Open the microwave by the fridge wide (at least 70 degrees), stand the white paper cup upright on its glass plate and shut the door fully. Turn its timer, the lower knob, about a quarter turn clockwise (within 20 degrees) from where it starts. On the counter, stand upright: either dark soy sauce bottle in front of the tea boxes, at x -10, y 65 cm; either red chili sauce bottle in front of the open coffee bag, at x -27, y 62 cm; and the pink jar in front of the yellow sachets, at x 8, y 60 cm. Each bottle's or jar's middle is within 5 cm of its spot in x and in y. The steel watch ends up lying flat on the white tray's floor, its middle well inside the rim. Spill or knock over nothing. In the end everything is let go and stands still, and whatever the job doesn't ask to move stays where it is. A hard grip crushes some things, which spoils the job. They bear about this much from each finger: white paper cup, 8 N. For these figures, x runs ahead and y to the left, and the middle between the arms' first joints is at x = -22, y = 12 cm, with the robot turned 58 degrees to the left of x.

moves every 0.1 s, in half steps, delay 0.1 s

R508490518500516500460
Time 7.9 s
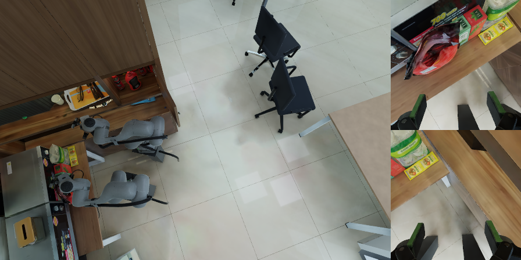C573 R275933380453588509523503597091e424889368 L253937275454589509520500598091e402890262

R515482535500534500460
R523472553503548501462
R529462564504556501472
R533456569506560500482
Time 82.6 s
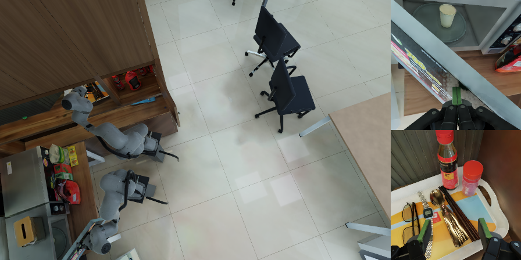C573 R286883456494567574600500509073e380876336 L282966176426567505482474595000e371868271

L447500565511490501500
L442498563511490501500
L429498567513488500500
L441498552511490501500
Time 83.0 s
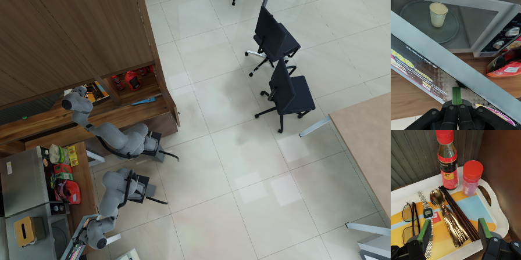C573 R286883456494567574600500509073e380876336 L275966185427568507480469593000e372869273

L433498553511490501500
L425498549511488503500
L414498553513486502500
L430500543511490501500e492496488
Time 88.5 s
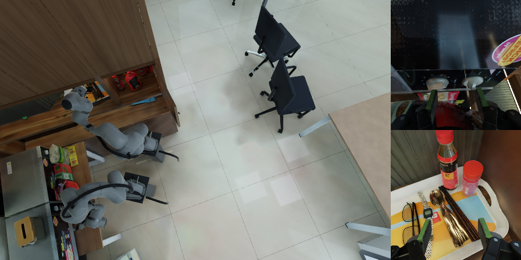C573 R286883456494567574600500509073e380876336 L224989222404488527509401487061e295885242

L460548532544514511500
L459538528536514507500
L469526521525510505500
L472516517518508503500
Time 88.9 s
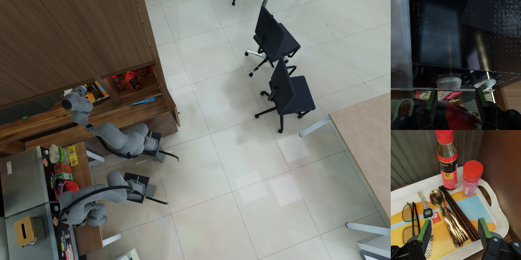C573 R286883456494567574600500509073e380876336 L219995227407475528515407468061e285897236

L475508512513506500500
L476506512512506498500
L481504512510506497500
L481504512508504498500
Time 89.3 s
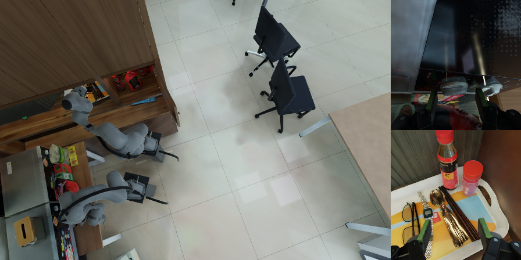C573 R286883456494567574600500509073e380876336 L216996228409471529517409462061e283901235

L481504512507504496500
L479504513507504496500
L483506512505504496500
L489508510504504494500
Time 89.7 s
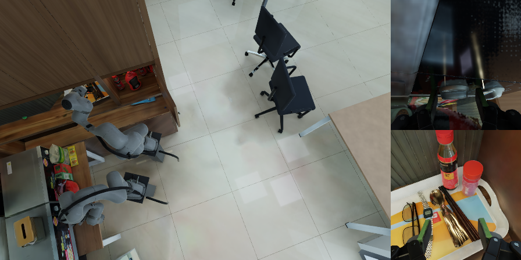C573 R286883456494567574600500509073e380876336 L213995229409469529518410460061e283901235

L492510509504502494500
L492508507503502495500
L492508507503502495500
L492508507503502495460
L492508507503502495460
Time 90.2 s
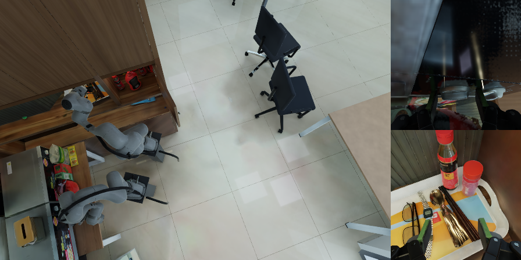C573 R286883456494567574600500509073e380876336 L213995230409469529518410460059e282902235

L492506507503502495460
L490500503501502496460
L495500504501502496460e499490511
L495500504499502496460
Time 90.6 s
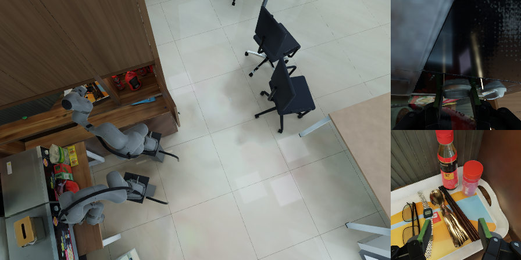C573 R286883456494567574600500509073e380876336 L213996230409469529517411459046e282902236

L495500504499502496460
L495500504
L495500504
L495500504
L495500504
L495500504
L495500504
L495500504
L495500504
L495500504
L495500504
L495500504
L495500504
L501500502484504490490
L506500500470506486490
L506500500470506486490
L506502500461506483490
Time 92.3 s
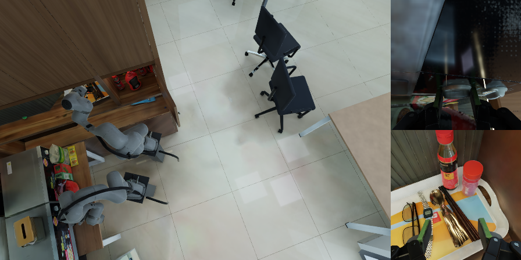C573 R286883456494567574600500509073e380876336 L214996230409473532515408465046e283900237

L506502500454506481490
L506502500447508479490
L506502500442508477490
L506502500442508477490
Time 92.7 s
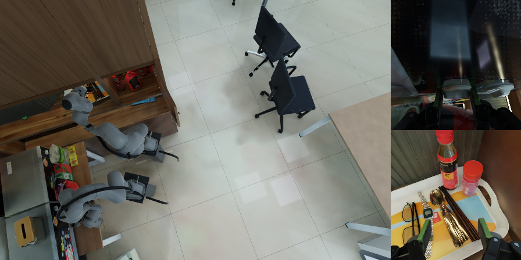C573 R286883456494567574600500509073e380876336 L214996230409487540507402484046e285894242

L506502500442506477490
L506502500442504477490
L506502500442504477490
L506502500442504477490
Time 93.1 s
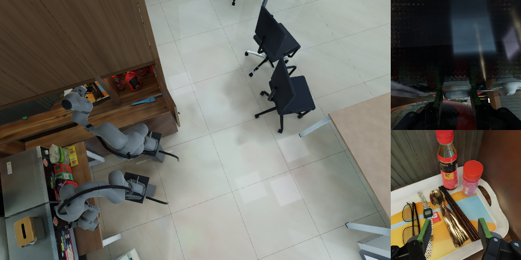C573 R286883456494567574600500509073e380876336 L214997230410506543497400509046e292885249

L506502500442504477490
L506502500444506476490
L506502500444506476490
L506502500444506476490
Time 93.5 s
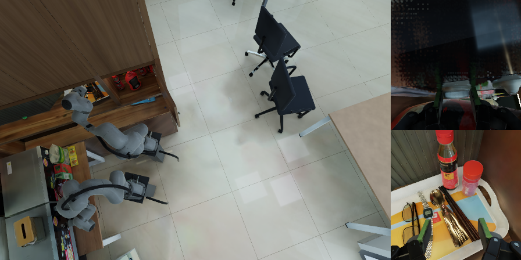C573 R286883456494567574600500509073e380876336 L214997230412524541489406532045e300877254

L506502500444506476490
L508502499444506476490
L508502499446506475490
L508502499446508475490
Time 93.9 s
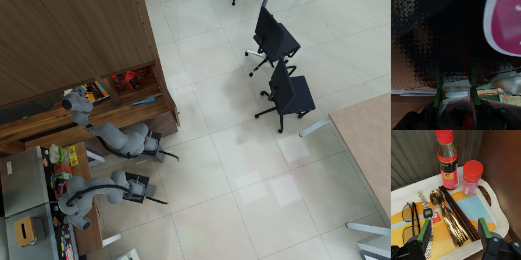C573 R286883456494567574600500509073e380876336 L214998229418546533479421557045e310871259

L508502499448508475490
L508502499448506475490
L508502499446506477490
L508502499461504483490
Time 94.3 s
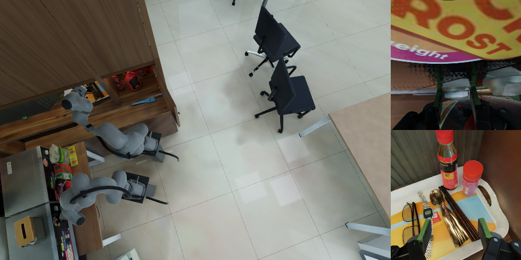C573 R286883456494567574600500509073e380876337 L214998229425563521471441575045e316868262

L506502500476504491490
L506502500488504495490
L506502500493504498490
L506502500493504498490
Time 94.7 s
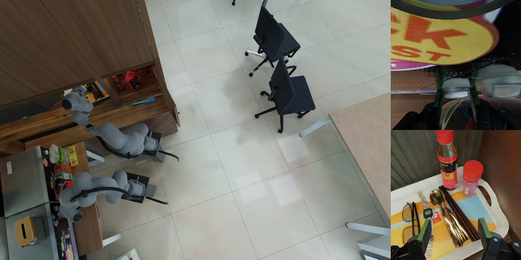C573 R286883456494567574600500509073e380876337 L214998229427566516470448580045e317867263

L506502500493504498490
L506502500493504498490
L506502500493504498490
L506500500493504498490
L504498499493504498490
L504498499493504498514
L504498499493504498511
L504498499493504498511
L506500500493504498505
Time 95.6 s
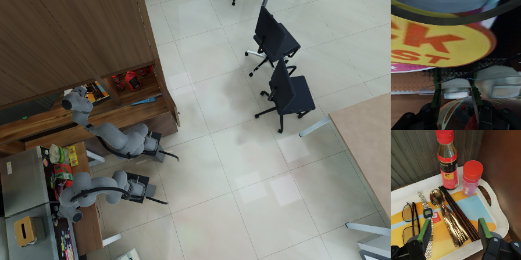C573 R286883456494567574600500509073e380876337 L214998229427567516470448580054e317867263

L507500502496502499500
L507500502
L506498500
L506498500
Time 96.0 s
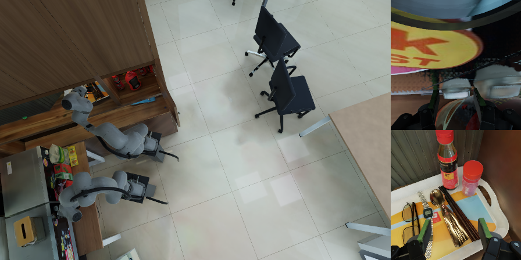C573 R286883456494567574600500509073e380876337 L214998229428567515470450582056e317867264

L504498501
L505498503
L505498503
L515500508515502501500
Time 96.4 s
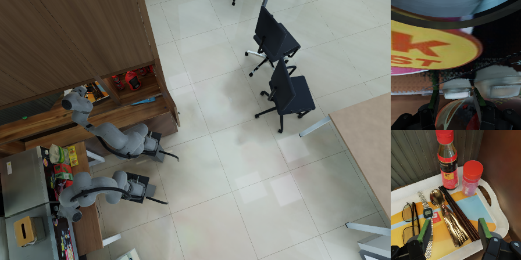C573 R286883456494567574600500509073e380876337 L214998228428567515470450582056e318867263

L524500509528506503500
L532494507540506506500
L535488499547506508500
L539480477542502507500
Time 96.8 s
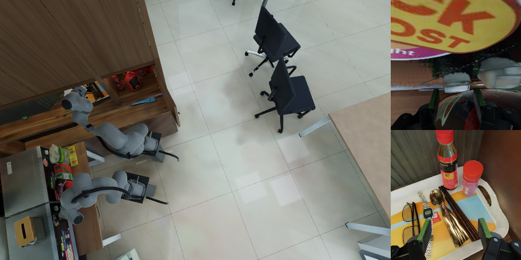C573 R286883456494567574600500509073e380876337 L217998229427563525474440576056e319867261

L542474461536500507500
L551468450524500515535
L555466449513500521535
L552470460509500520532
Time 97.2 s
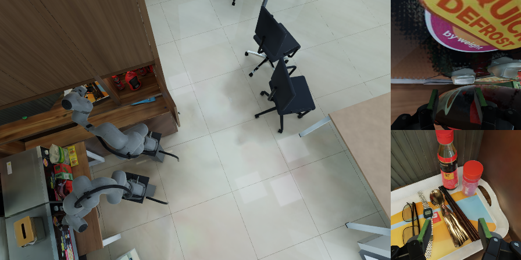C573 R286883456494567574600500509073e380876337 L224994221423555532478430568068e322867258

L553470475500504525524
L548472487496506527515
L546474494493506525506
L537478497494504521500
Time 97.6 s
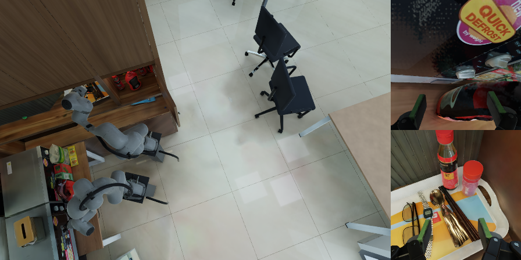C573 R286883456494567574600500509073e380876337 L231991217417546531487429570091e326866255

L531480498495504518500
L527480500495502516500
L525482498495502516500
L525484498495502516500
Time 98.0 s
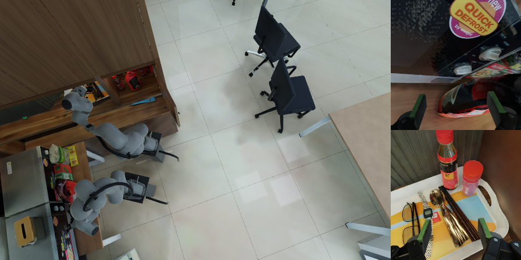C573 R286883456494567574600500509073e380876337 L234989217414542530492431572091e330866255

L522484497497502516500
L522486495497500516500
L519486494496500514500
L515488495499500509500
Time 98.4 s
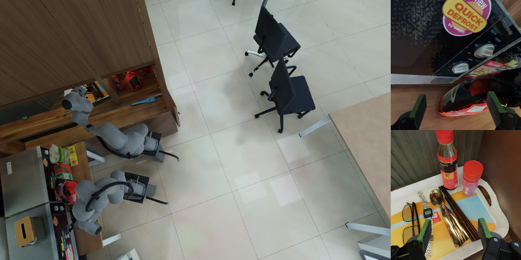C573 R286883456494567574600500509073e380876337 L237988216412538529497434575091e332865254

L509490495500500506500
L505490496
L503492497
L503494497
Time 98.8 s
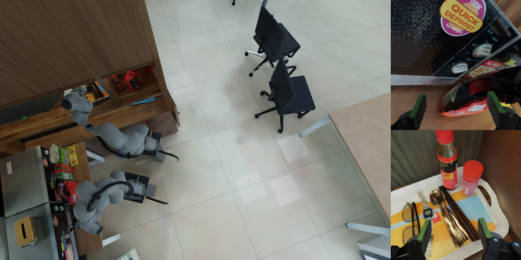C573 R286883456494567574600500509073e380876337 L238987216411536529498435576091e333865254

L505496496
L506498498
L504500499
hold
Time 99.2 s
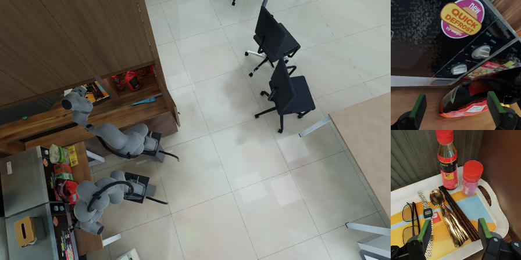C573 R286883456494567574600500509073e380876337 L239986215410534528498434575091e333865254

L499504503
L499504503
L499504503
L498504501
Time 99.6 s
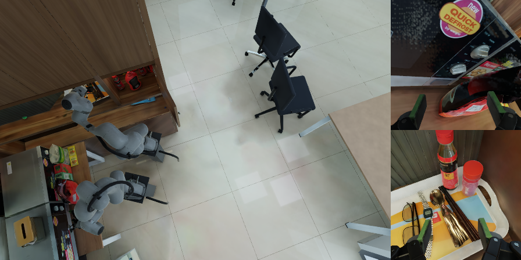C573 R286883456494567574600500509073e380876337 L239986216411534529499434575091e333865254

L499504498
L499504498
L499504498
hold
hold
